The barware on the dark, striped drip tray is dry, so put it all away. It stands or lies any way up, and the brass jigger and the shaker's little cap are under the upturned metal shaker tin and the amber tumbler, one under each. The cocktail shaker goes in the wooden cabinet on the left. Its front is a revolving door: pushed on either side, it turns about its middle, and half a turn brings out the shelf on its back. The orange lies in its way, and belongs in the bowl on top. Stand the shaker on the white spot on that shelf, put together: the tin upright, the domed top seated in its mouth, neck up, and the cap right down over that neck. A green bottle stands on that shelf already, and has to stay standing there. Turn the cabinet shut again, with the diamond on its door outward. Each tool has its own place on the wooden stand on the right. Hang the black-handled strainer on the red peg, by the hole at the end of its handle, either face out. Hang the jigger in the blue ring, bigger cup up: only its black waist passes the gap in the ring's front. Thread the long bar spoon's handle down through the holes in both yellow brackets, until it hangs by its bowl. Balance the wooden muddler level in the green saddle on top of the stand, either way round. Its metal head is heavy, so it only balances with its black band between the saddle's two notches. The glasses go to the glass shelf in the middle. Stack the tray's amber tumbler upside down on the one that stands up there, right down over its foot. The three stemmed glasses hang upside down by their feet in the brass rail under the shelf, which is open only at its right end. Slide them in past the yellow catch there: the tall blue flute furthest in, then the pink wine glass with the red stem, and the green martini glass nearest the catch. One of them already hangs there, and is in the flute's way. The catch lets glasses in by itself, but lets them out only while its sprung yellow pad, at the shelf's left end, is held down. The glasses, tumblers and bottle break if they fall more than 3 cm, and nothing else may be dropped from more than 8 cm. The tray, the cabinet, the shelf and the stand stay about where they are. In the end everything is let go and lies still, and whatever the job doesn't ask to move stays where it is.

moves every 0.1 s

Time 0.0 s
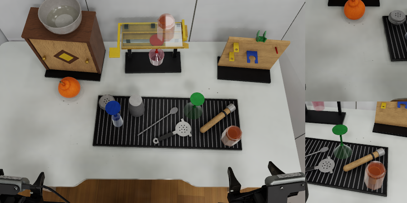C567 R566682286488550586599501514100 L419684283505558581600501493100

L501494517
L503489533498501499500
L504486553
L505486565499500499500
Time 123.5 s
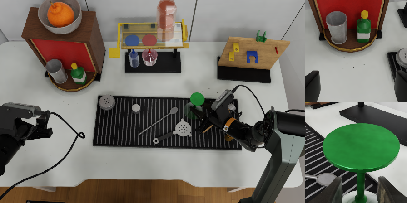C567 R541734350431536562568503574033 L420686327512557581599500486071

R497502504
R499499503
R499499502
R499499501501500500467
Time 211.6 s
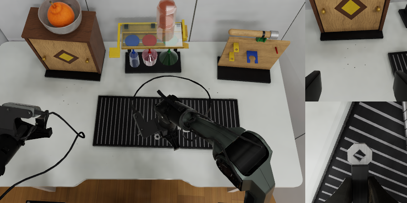C567 R516734323503600499463502593014 L419686327511557581599501486069

R496492500
R496493500
R497495500
R498497499
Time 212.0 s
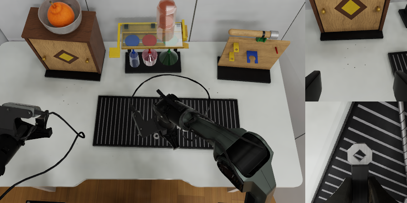C567 R515732323502600500462501593014 L419686327511557581599501486069

hold
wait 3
R507502510503505502490
R514503520506511503490
R522504528509516505490
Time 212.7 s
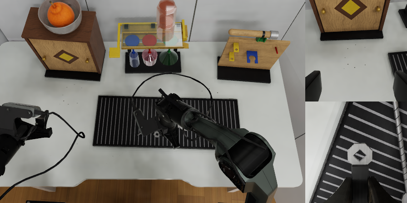C567 R516732325500600502467498594014 L419686327511557581599501486069

R527505534511520505490
R531504535512521505490
R531503535512521506490
R532502533512521506490
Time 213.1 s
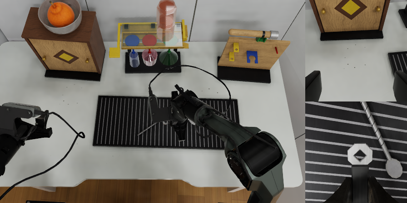C567 R525733335496599514490486598014 L419686327511557581599501486069

R533501532513521507490
R534500531513520507490
R534498530513520507490
R535497528513519508490
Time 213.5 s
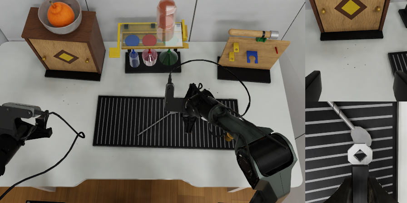C567 R534733344493596528514473595014 L419686327511557581599501486069

R536496526513519508490
R536495524513519509490
R536494523513519509490
R536492521514519510490
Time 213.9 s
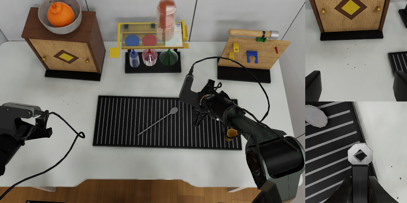C567 R545732352492591541537464586014 L419686327511557581599501486069

R537491519514518510490
R537490516514518511490
R536489514514518511490
R535487512514517512490
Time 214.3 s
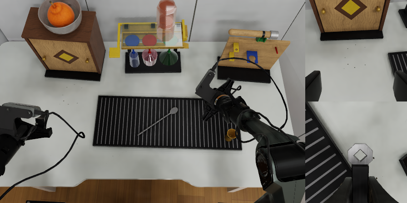C567 R556729356492583555558459571014 L419686327511557581599501486069

R535486510514517512490
R535485508514516513490
R534484506514516513490
R532484505515515514490
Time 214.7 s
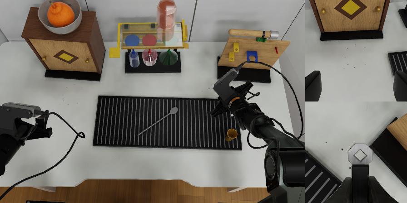C567 R567725359494574567575459552014 L419686327511557581599501486069

R531483504515514514490
R531484508515514515490
R531485512515514516490
R532486520516513515490
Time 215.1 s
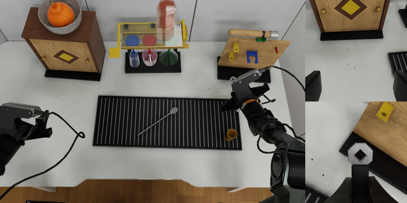C567 R578719362496562579589466531014 L419686327511557581599501486069

R532489525516512515490
R535493528515512515490
R537492530516511515490
R540492528517511515490
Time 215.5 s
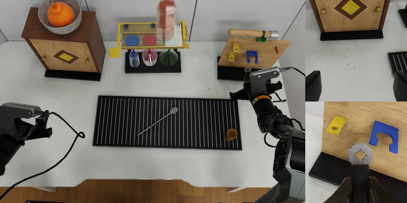C567 R589717371500549587597478513014 L419686327511557581599501486069

R541492526517510515490
R543493522518510515490
R545493519518510515490
R541494513517508513490
